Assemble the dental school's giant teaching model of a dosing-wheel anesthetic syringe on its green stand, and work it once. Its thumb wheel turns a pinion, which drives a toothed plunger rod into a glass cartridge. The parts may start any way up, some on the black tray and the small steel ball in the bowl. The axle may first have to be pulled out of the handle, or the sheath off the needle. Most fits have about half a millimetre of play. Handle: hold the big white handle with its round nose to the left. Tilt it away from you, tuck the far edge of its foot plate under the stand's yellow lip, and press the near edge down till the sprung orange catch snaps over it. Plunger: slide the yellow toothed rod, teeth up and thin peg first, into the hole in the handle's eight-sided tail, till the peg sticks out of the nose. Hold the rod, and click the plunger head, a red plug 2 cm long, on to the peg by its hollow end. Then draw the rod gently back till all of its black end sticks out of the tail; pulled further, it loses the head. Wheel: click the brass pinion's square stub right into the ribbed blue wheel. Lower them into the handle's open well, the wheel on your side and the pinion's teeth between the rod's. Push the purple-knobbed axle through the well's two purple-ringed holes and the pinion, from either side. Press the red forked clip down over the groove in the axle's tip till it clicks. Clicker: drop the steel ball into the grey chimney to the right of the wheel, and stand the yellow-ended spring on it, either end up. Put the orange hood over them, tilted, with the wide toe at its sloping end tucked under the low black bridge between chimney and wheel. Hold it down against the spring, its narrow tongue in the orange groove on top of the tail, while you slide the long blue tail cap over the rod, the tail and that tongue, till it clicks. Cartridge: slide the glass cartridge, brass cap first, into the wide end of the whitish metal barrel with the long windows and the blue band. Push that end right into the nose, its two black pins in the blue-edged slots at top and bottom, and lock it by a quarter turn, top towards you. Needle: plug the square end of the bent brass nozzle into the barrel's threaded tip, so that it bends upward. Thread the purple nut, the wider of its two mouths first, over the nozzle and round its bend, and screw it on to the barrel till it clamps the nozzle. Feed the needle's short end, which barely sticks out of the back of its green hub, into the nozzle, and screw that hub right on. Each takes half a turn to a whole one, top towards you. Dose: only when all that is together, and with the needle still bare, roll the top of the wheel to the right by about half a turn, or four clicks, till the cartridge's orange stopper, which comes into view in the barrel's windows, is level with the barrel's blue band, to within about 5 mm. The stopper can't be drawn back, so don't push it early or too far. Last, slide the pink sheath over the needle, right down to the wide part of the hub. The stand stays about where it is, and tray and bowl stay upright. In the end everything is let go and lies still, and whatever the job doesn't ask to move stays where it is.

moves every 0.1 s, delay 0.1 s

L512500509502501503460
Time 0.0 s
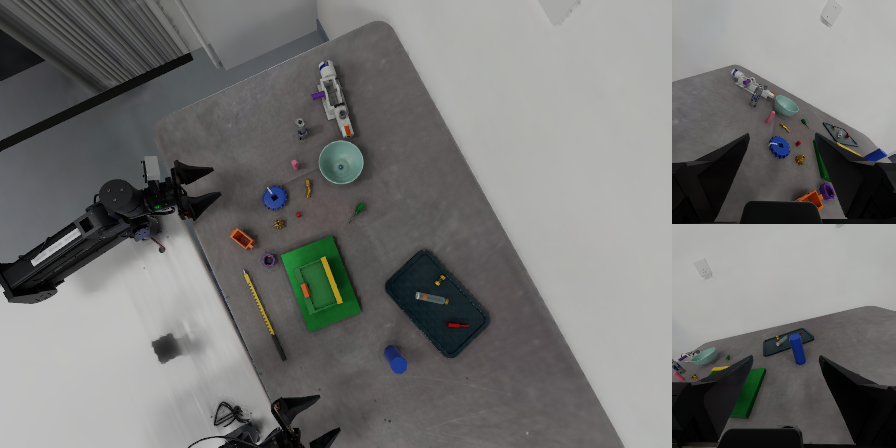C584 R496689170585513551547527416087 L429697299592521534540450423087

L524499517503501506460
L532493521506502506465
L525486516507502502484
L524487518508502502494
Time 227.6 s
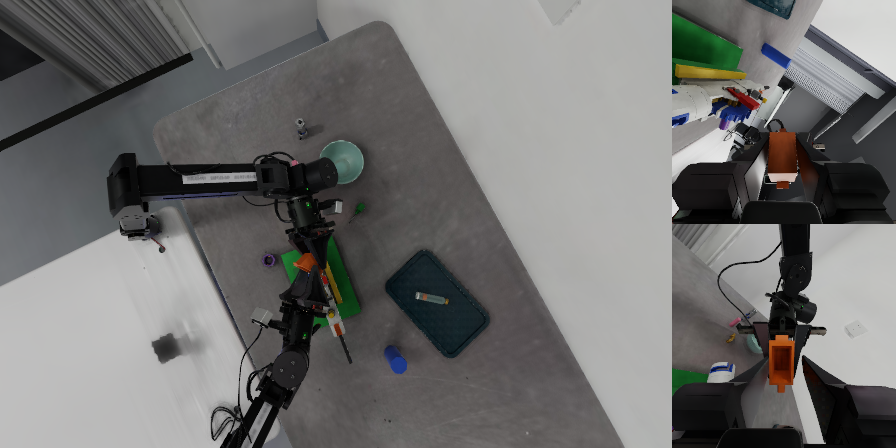C584 R486676249517508598555417498041 L491680246527518406556417500030

R496504500
R497504500
R497504500
R496504500
R497505500
R496505500
R496504500
R497504500
R497505500
R496505500
R496504500
R497504500
R497505500
R497505500
R497504500
R497504500
R497505500
R496505500
R497504500
R497504500
R497505500
R497505500
R497505500
R497502485496499501500
R498500471495500501500
R499500466494500501500
R505500468489504502500 L501502500
R507503469482507503500 L501502500
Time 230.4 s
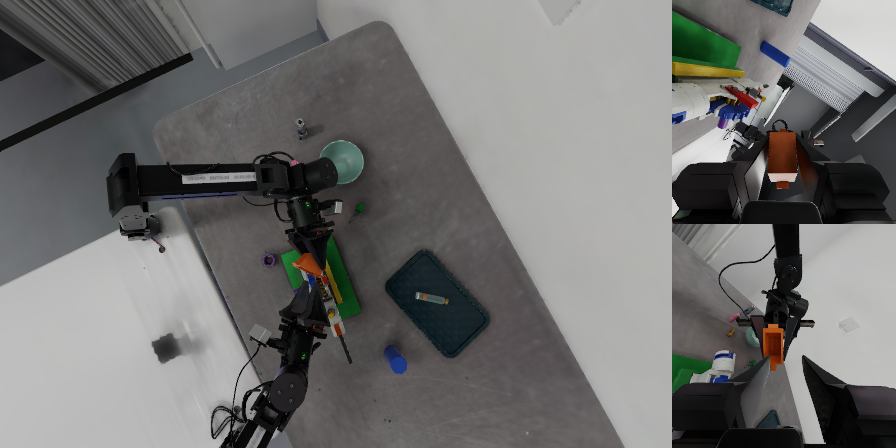C584 R487673239520511597555416498042 L491680246527518405556417500030

R512502471480511503518
R515503473480513503518
R515504473480513504511
R514502472481512504500
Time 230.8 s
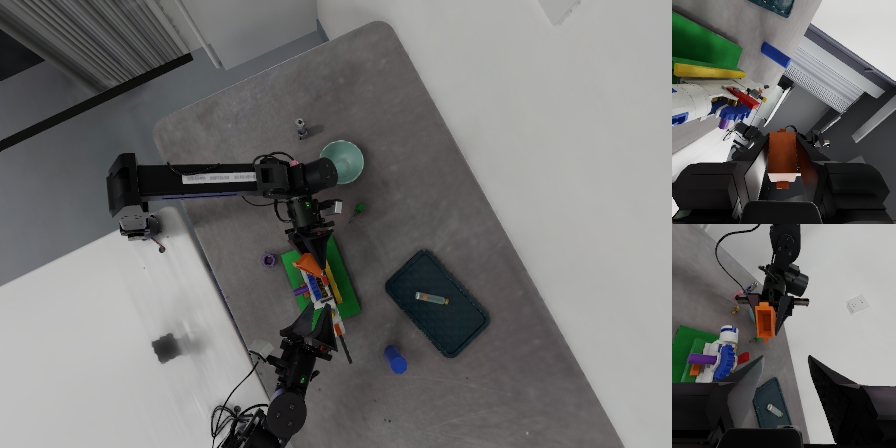C584 R493669229534531589557418506058 L491680246527518405556417500030

R514501471480511504500
R514500470479510504500
R515500469479509504500
R514502469478508504500
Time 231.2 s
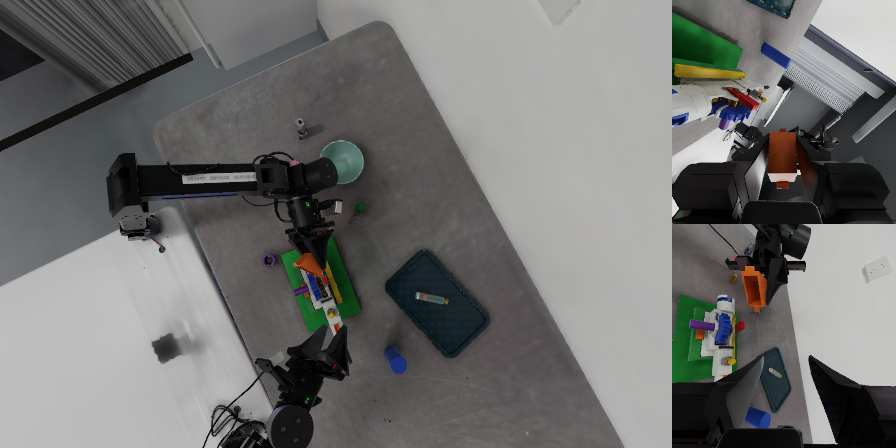C584 R500665218547549573561422514059 L491680246527518406556417500030

R515505470478508505500
R516508470478508505500
R517517473478507506500
R517523477478506506500
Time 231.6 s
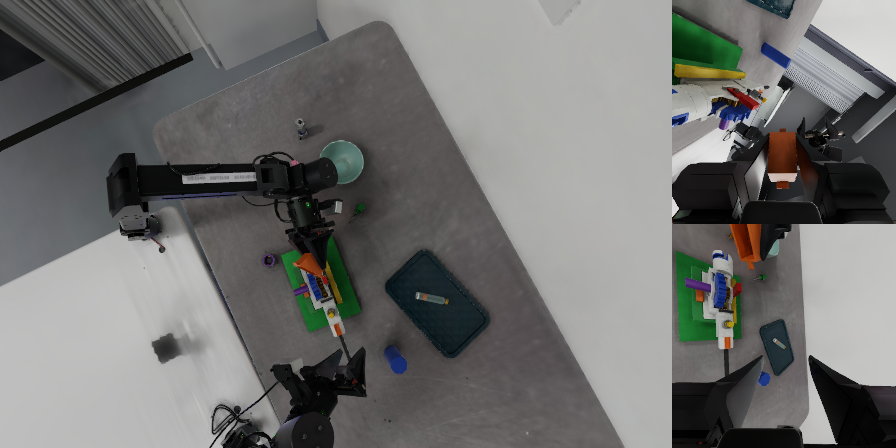C584 R509665208553567552566429524059 L491680246527518406556417500030

R516530482478504506500
R515533486478503506500
R514534488478501507500
R514534489478501507500
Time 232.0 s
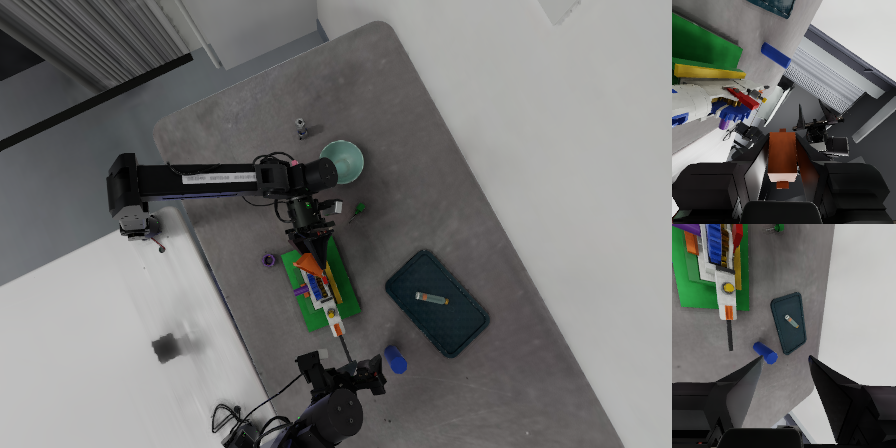C584 R517674201552581528572441536059 L491680246527518406556417500030

R514534489478500507500
R513534490478499507500
R513534489478499507500
R513533489478499508500
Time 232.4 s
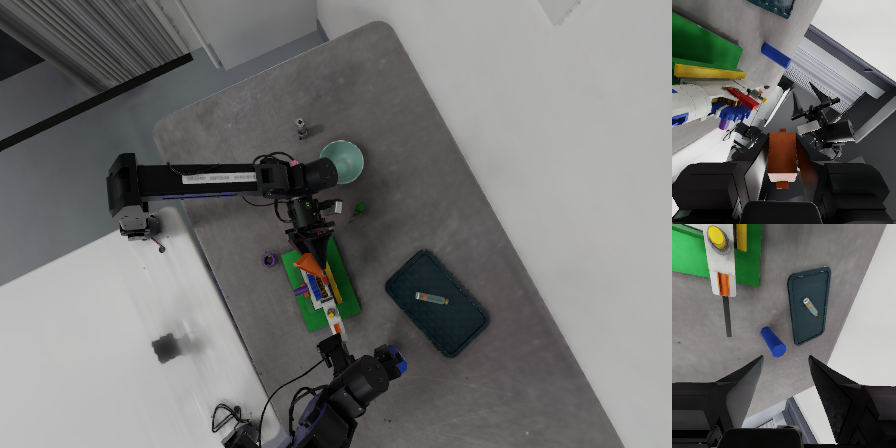C584 R524686198547588505576457548059 L491680246527518406556417500030

R513532489479500509500
R512532489479500509500
R510532488479499509500
R508529489480497510500
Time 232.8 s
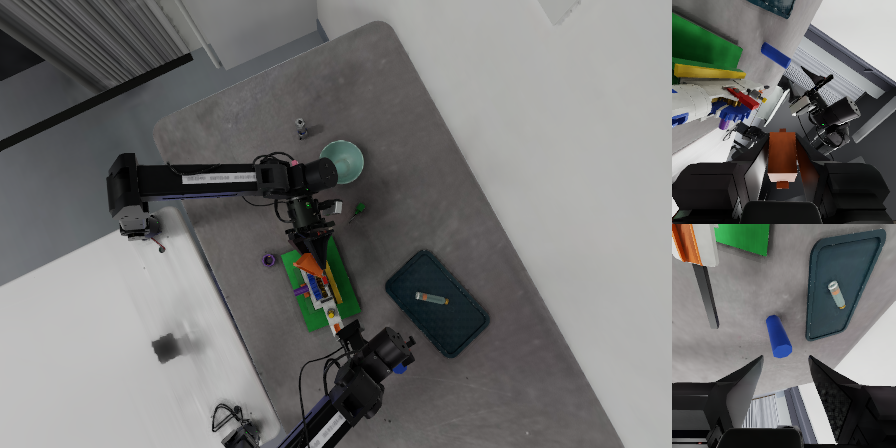C584 R531697195541589481579476556059 L491680246527518406556417500030

R504521491485497509500
R500518492490497507500
R498517493493497506500
R499517493494498505500
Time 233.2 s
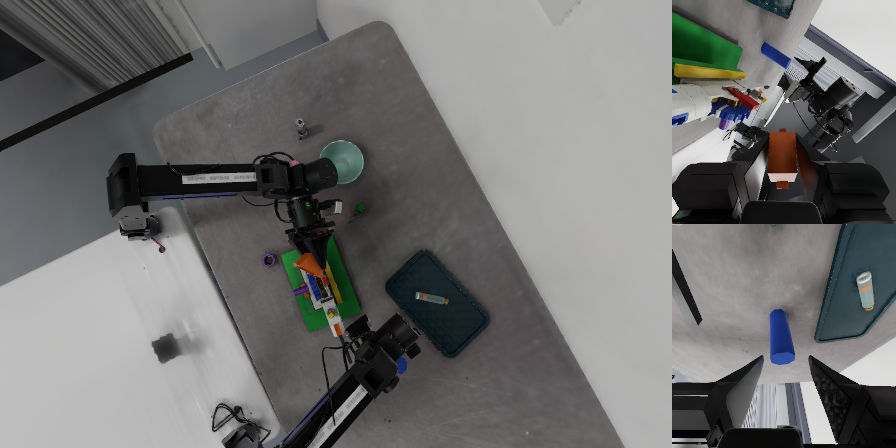C584 R535704193536588469579489560059 L491680246527518406556417500030

R498518494494498506500
R496516495495498505500
R496514496495498505500
R496512496496498505500
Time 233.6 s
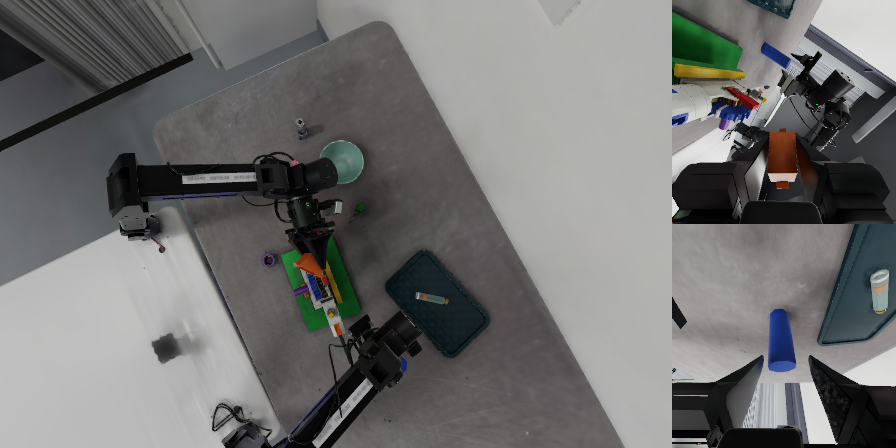C584 R536708192536587465579492561059 L491680246527518406556417500030

R496513495496498506500
R496512495496498505500
R495510496496499505500
R494508497497499505500
